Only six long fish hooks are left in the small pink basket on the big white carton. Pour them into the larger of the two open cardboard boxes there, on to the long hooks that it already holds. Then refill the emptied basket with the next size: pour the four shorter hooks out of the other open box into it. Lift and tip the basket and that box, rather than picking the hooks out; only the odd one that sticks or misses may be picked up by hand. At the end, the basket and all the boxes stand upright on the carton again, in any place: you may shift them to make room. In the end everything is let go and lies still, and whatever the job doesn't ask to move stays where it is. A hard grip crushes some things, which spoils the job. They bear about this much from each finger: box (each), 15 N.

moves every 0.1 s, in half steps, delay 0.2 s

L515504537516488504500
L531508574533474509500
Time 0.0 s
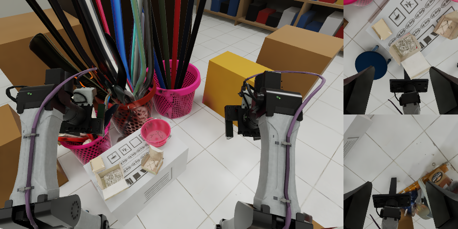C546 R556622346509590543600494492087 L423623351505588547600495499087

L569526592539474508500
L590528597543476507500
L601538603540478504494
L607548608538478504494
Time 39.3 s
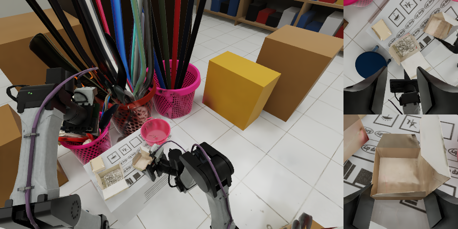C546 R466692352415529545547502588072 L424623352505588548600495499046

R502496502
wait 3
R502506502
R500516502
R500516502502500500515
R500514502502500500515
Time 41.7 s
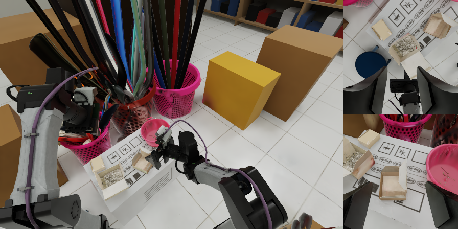C546 R475660353415523547548499588086 L424623352505588548600495499046

R507524467487494494500
R507524469489494494500
R506520473491496495500
R506518473493496495500
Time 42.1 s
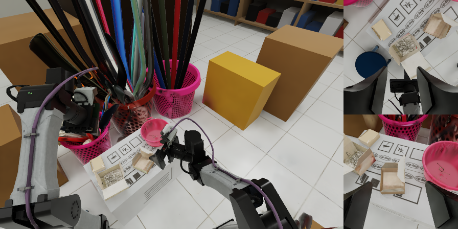C546 R479657352416524548549499587086 L424623352505588548600495499046

R505512479494496497500
R502502486
R501498494
hold
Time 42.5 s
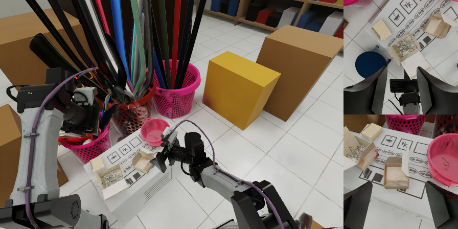C546 R480660349415527546548502588086 L424623352505588548600495499046

hold
hold
hold
hold
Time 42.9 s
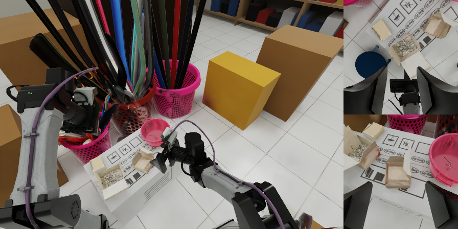C546 R480660348415528545547502588086 L424623352505588548600495499046

hold
hold
hold
hold
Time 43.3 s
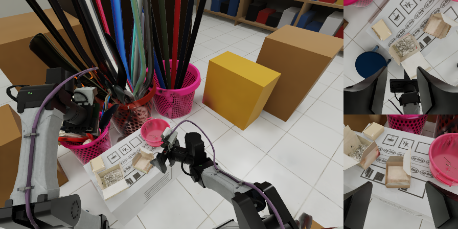C546 R480660348415528545547502588086 L424623352505588548600495499046

hold
hold
hold
hold
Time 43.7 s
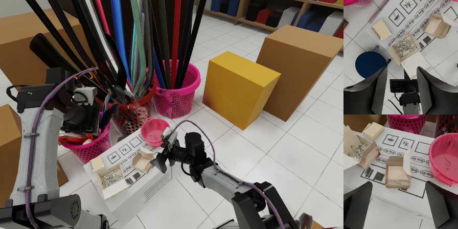C546 R480660348415528545547502588086 L424623352505588548600495499046

hold
hold
hold
hold
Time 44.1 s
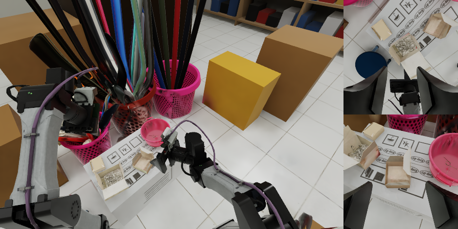C546 R480660348415528545547502588086 L424623352505588548600495499046

done
